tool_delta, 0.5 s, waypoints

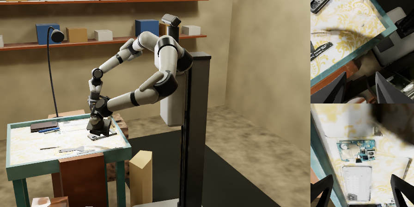R -390 747 1887, -17 98 -5, 29 0 -96, 77. L -247 672 1409, 14 83 55, 97 0 -26, 40. Base. Camera 812, 0 34 94, 100 0 0

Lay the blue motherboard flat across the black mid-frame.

R502493511499501495499 L500500500500500500501 B500500500
